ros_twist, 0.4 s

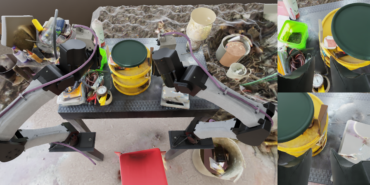R 256 -116 313, 92 14 -38, 15 -99 -1, 32. L 287 145 326, 91 -23 -34, -23 -97 2, 26. Camera -186 -21 847, 48 -2 -87, -2 -100 1

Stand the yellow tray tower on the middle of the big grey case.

right_twist: {linear: {x: 0.063, y: 0.042, z: -0.012}, angular: {x: -0.01, y: -0.15, z: -0.01}}
right_gripper: {position: 0.032}
left_twist: {linear: {x: 0.059, y: -0.035, z: -0.015}, angular: {x: -0.02, y: -0.14, z: -0.02}}
left_gripper: {position: 0.025}
